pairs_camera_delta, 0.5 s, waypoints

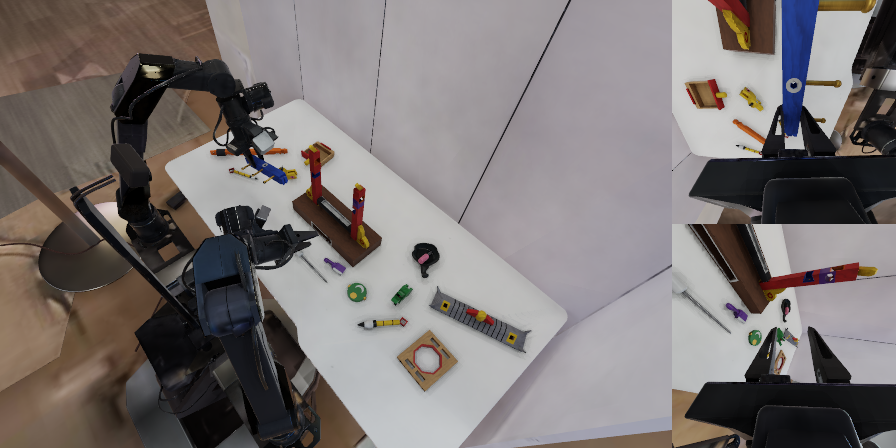R -61 38 844, 79 -15 59, 44 -54 -72, 43. L -218 -173 987, 19 65 73, -69 62 -37, 23. Camera 900, 0 -57 -82

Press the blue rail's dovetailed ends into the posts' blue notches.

R: position x=-36 y=-19 z=+46 rotation rx=-6.1 ry=+13.5 rz=-11.3 grip=-1 | L: position x=-4 y=+11 z=+27 rotation rx=-2.9 ry=-0.5 rz=+0.9 grip=-23
